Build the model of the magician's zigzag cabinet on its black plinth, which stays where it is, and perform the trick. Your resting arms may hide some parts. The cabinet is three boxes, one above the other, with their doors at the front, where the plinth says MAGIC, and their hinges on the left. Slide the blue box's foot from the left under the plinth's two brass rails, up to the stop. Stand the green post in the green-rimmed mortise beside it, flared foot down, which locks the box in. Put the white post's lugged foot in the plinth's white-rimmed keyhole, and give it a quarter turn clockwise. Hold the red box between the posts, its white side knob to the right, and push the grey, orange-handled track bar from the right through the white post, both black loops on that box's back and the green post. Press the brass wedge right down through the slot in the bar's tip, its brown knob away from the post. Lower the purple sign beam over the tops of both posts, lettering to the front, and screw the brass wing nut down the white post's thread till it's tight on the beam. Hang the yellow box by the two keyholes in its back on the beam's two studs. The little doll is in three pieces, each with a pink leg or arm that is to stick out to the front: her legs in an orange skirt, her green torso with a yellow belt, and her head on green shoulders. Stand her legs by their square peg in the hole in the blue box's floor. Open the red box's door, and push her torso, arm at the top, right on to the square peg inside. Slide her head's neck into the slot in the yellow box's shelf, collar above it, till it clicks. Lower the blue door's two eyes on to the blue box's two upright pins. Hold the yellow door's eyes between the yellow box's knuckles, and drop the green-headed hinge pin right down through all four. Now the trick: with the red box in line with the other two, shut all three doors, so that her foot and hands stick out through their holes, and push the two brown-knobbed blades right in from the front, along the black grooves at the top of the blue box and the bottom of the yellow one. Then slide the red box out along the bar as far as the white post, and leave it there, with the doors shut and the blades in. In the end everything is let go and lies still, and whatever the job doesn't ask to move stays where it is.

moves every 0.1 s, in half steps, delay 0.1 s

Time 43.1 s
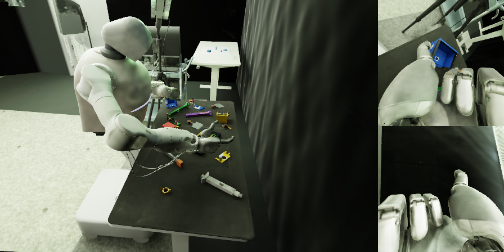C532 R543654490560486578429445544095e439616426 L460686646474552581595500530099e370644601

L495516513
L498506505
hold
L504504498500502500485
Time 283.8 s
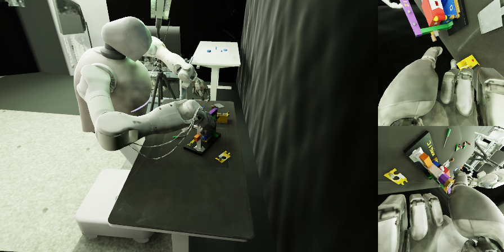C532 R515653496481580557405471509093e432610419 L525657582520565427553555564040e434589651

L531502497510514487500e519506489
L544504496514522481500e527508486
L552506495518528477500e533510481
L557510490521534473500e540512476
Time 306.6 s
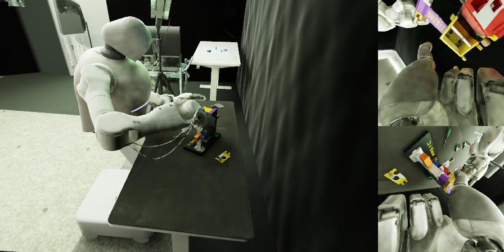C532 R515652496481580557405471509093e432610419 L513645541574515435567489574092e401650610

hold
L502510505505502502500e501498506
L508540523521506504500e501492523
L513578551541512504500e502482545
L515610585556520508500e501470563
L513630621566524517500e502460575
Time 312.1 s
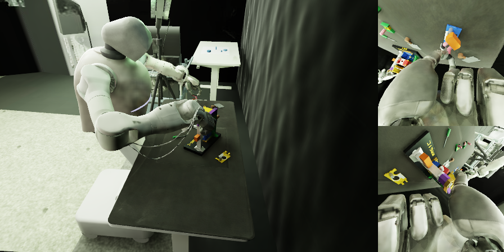C532 R515652496481580557405471509093e432610419 L511679644520591464596490528008e405609653

L523476462467482490494e496512495
L523474464466478491494e494512496
L523474468463476490494e494512496
L523474473461476491494e495512493
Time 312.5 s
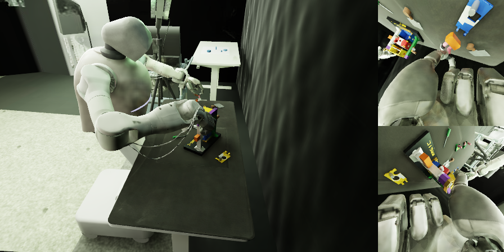C532 R515652496481580557405471509093e432610419 L516673636531580448590492542008e405611652

L520474476460474493494e493512494
L519476479459472496494e493512494
L517480484455470498494e493514494
L514482487454470500494e492514492
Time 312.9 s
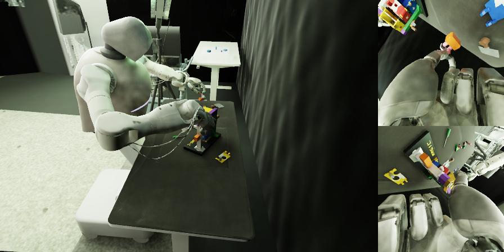C532 R515652496481580557405471509093e432610419 L522666631549556433578506563008e403613651

L511488491453468503494e492514492
L510494493450468506494e492514492
L507500495449468509494e492514492
L502506495448468512494e492514492
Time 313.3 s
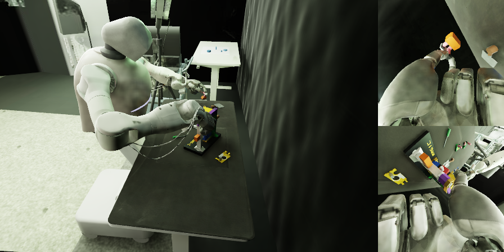C532 R515652496481580557405471509093e432610419 L525663630565532431560534572008e401617649

L497516493448470516494e492514491
L493522490447470519494e492514491
L490526487445470520494e492514491
L488530481446472521494e492514491
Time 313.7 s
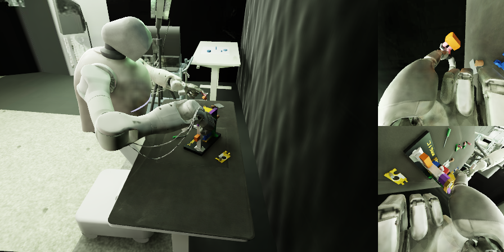C532 R515652496481580557405471509093e432610419 L525666630578514439537568563008e400619647

L482534473446476526494e492514491
L478538466444478527494e492514491
L476538460445478528494e492514491
L472536451446482530494e492512491
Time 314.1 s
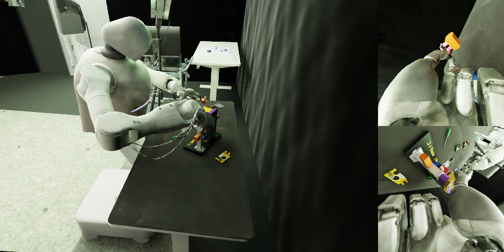C532 R515652496481580557405471509093e432610419 L521674625587506451511594532008e398622645

L469534444445484528494e492512491
L466530438445486528494e492512491
L465524430444488531494e491512489
L465518426446492530494e493512490
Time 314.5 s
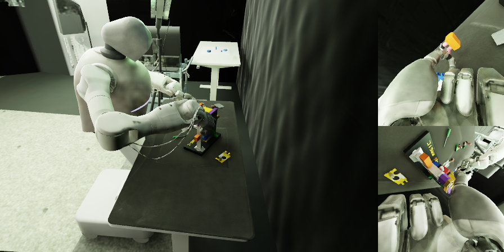C532 R515652496481580557405471509093e432610419 L514682613591508459487599490008e396625643

L465510424447494530494e492512491
L464504422447494530494e492510491
L465496424449496529494e492510491
L465488426450498526494e492510491
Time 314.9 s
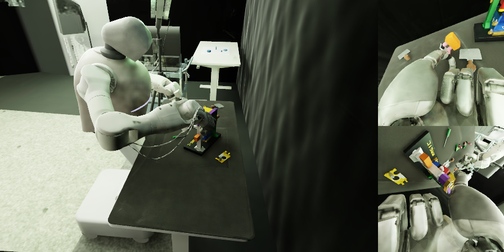C532 R515652496481580557405471509093e432610419 L506685596591512460468581451008e394627641

L466482427452500525494e492508492
L468478431454500524494e494508492
L472472436457500521494e494508492
L472470440460502519494e494508492
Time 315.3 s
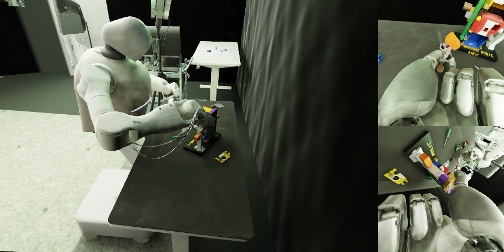C532 R515652496481580557405471509093e432610419 L499681581589514456455551426008e393629639

L474468446462502519494e495506493
L477466453466502517494e495506493
L480466459469504514494e495506493
L482468464471504513494e498506495
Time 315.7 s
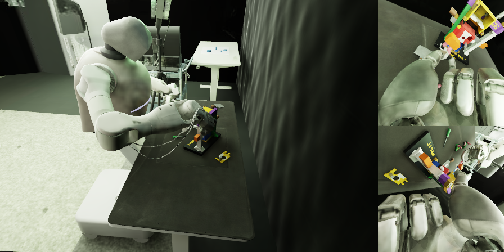C532 R515652496481580557405471509093e432610419 L494675569586513451449523417008e392630638

L485472470475502513494e498504495
L487476475480502509494e497504497
L490482482485502506494e498502496
L494486487489502505494e499502498
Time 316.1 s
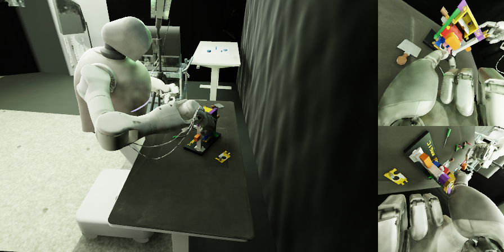C532 R515652496481580557405471509094e432610419 L491669563584511447447504415008e391631637

L497492493495502502494e499502498
L498496496e499500498
hold
hold
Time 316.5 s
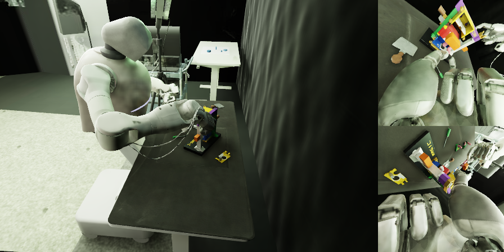C532 R515652496481580557405471509094e432610419 L490668562584510446446500416008e392632637

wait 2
L502502495e504502498
L511512486496498500494e515508495
L522524475492498501494e532516493
L530532463492498501494e545520489
L535540456494498501494e558520488
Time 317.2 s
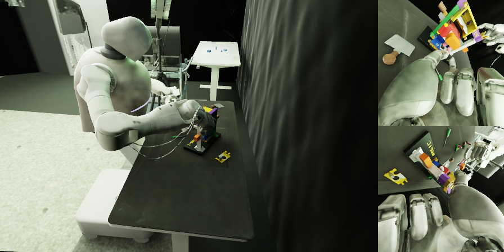C532 R515652496481580557405471509094e432610419 L493672558584509447447496415008e396634635

L536546454e566516486
L537546455e570512485
L537548460502502499494e572508484
L534546468506502499494e566502486
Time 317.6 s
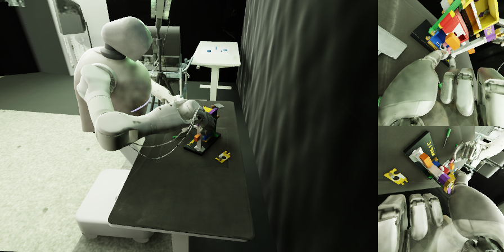C532 R515652496481580557405471509094e432610419 L501682548584509447447494415008e410637633

L532536477507500497494e556498489
L525528487507500497494e542496491
L515516494e524498494
L508504499e510498498
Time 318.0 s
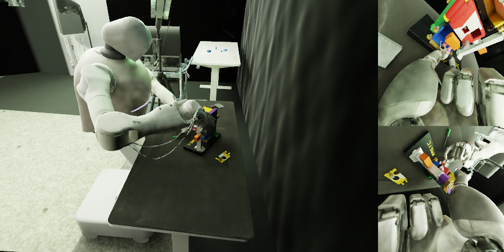C532 R515652496481580557405471509094e432610419 L506690544584510446446499416008e421637630

hold
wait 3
L502500499
L505500498
L505500496
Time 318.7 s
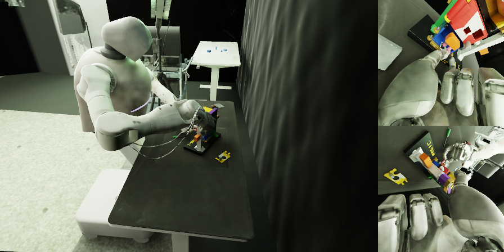C532 R515652496481580557405471509094e432610419 L507690543584510447446499416008e422637630

L505500496502500499494
L505500496
L507500495
L507500495
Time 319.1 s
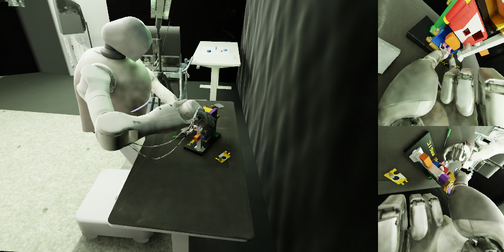C532 R515652496481580557405471509094e432610419 L508690543584510447447500415008e423637629

L505500496500498500494
L505502498
L505500498
L507498495
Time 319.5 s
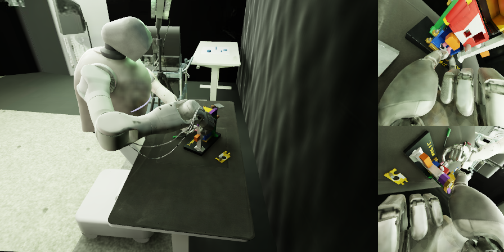C532 R515652496481580557405471509094e432610419 L510690542585510448447500415008e423638628

L507500495501500497494
L505502496
L505500496
L505500496
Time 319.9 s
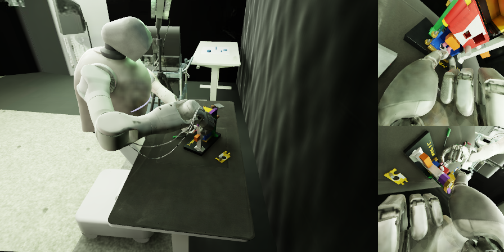C532 R515652496481580557405471509094e432610419 L511690541585509448448501415008e424638627

L505500496
L507500495
L507502497
L505502496
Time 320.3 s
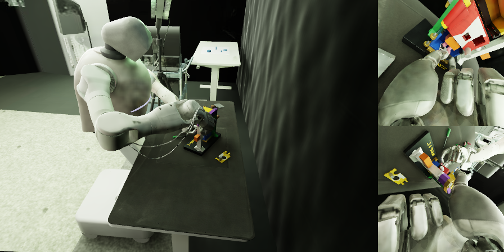C532 R515652496481580557405471509094e432610419 L512690540585509448448501415008e425639626

L505500496
L503500497
hold
hold
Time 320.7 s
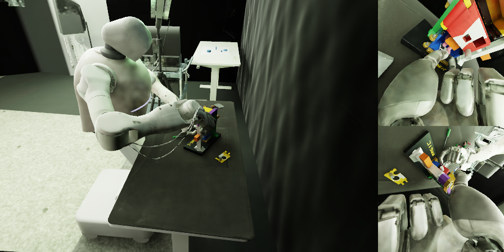C532 R515652496481580557405471509094e432610419 L513690540585509448448501415008e426639626

L500506500e508494503
L500508500e510496502
L503504501
L500506500
L500506500
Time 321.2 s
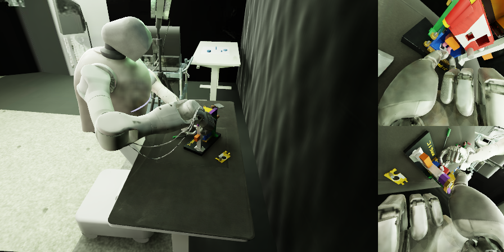C532 R515652496481580557405471509094e432610419 L513691540585509448447501415008e427638626

L500506500
L500506500
L502506499
hold
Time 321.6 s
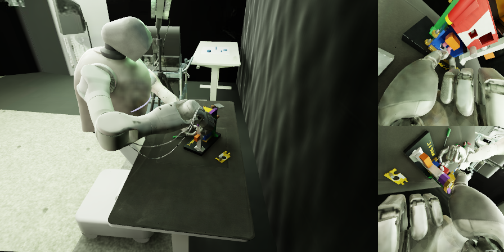C532 R515652496481580557405471509094e432610419 L513692540585509448447501415008e427639625

L500500500
hold
hold
hold
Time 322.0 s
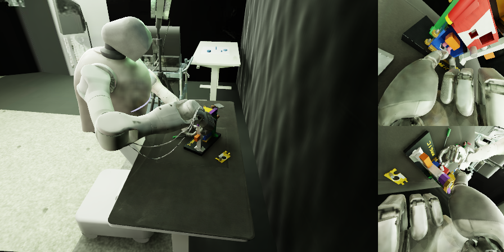C532 R515652496481580557405471509094e432610419 L513692540585509448447501415008e427639625

L500500500500500500521
L500500500500500500521
L500500500500500500514
hold
hold
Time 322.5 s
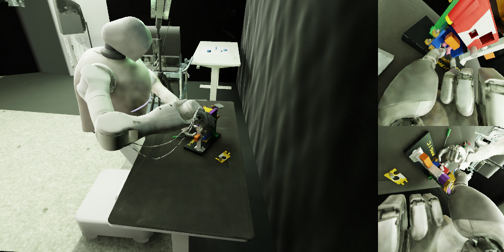C532 R515652496481580557405471509094e432610419 L513692540585509448447501415024e427638626

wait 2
L476482515
L452462530
L470478522
L494498507
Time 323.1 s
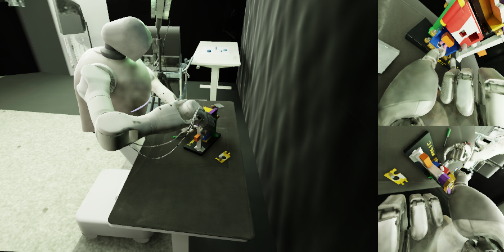C532 R515652496481580557405471509094e432610419 L508688543585509448447501415024e423636631

hold
hold
L483496501e485498506
L444488502e454496520
L417480506e432490530
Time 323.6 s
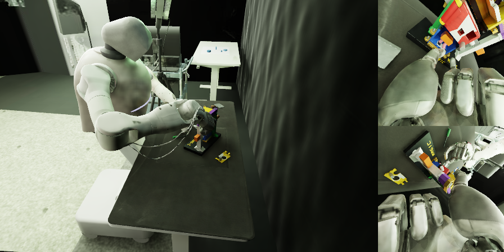C532 R515652496481580557405471509094e432610419 L504687543585509448447501415024e420635632

L434482505e447488523
L470494502e478494510
L494500501
hold
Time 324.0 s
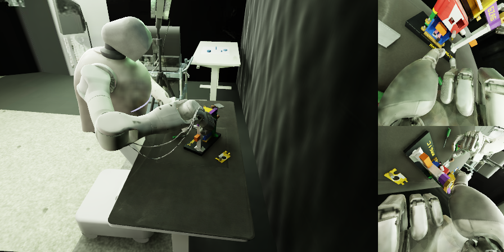C532 R515652496481580557405471509094e432610419 L493684544585509448447501415024e411634636

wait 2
L507492495501498497500e507498501
L522474481499492494500e525494502
L537454471500484491500e544488505
L544444470503478492500e557480506
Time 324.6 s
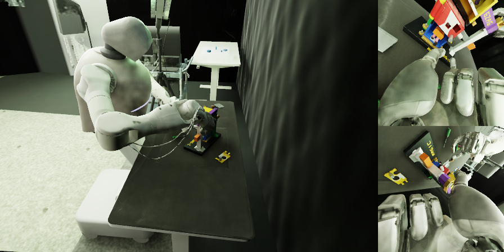C532 R515652496481580557405471509094e432610419 L497680541587507452452503413024e415632637

L541448478507472497500e564472507
L532464493513468505500e567464508
L520482511516466512500e560460509
L509498525516468517500e549462507
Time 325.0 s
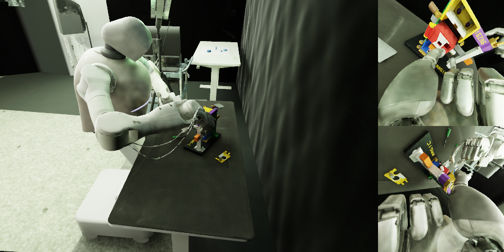C532 R515652496481580557405471509094e432610419 L504671539596510473472509404024e427626638

L497508528516476517500e535468506
L496506521511486510500e521480504
L499502507503494503500e507492501
hold
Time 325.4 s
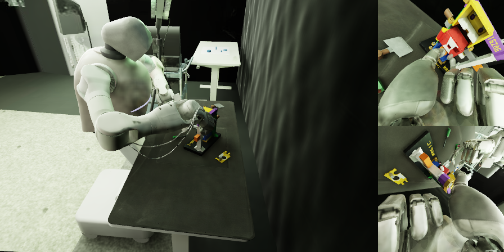C532 R515652496481580557405471509094e432610419 L504672544597521490486516402024e434620639

hold
hold
hold
L500500500500500500540
L500500500500500500540
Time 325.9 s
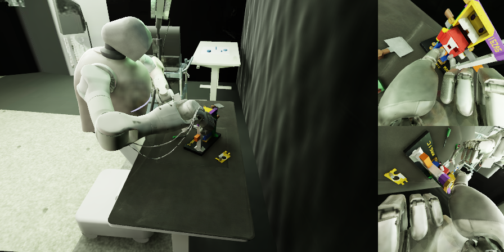C532 R515652496481580557405471509094e432610419 L504672544597521490487517402034e435620639

L500500500500500500540
L500500500500500500532
L500500500500500500519
L500500500500500500506
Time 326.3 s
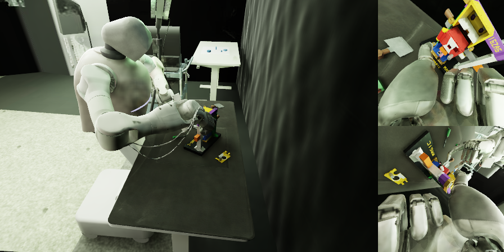C532 R515652496481580557405471509094e432610419 L504672544597521490487517402089e435620639

hold
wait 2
L509502505
L517504508
L519504509501502502500
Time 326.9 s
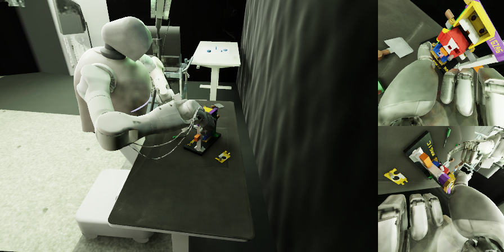C532 R515652496481580557405471509094e432610419 L505672544597521490487517402092e435620639

L519502509
L519502509
L517504510
L512502512
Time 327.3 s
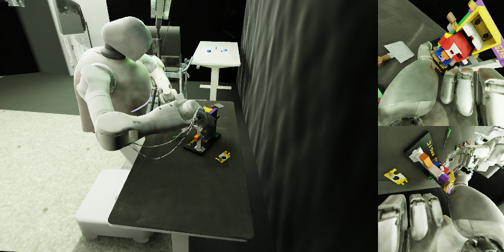C532 R515652496481580557405471509094e432610419 L509673546597522490486517402092e435619639

L506500515
L497500514
L491500515
L489502516
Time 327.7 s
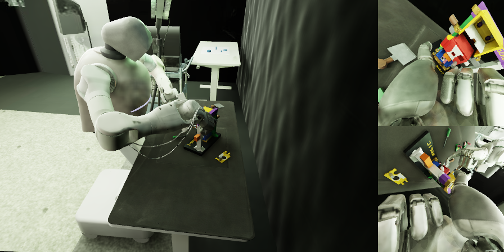C532 R515652496481580557405471509094e432610419 L509673549597522489486517402092e435618641

L489502516
L489500516
L489500516
L490500517
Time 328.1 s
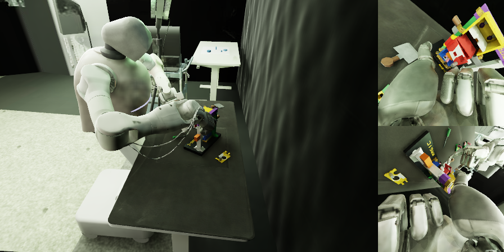C532 R515652496481580557405471509094e432610419 L507673552597522490486517402092e433616643

L492500517
L492502517
L493502518
L495500518
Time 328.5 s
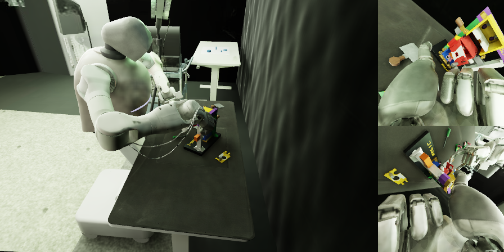C532 R515652496481580557405471509094e432610419 L505673556597522490486517402092e430614645

L495500518
L495500518
L495500518
L495502519
